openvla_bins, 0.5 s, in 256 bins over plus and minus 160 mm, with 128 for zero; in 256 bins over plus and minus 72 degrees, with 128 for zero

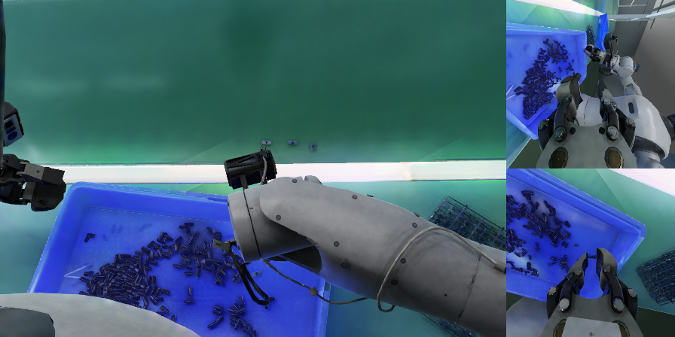R 40 113 844, 4 24 97, 96 -27 3, 14. L -276 21 799, 98 12 16, 19 -52 -83, 28. Camera 858, -12 -53 -84

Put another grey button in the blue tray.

120 157 154 128 128 128 59 128 128 128 128 128 128 60
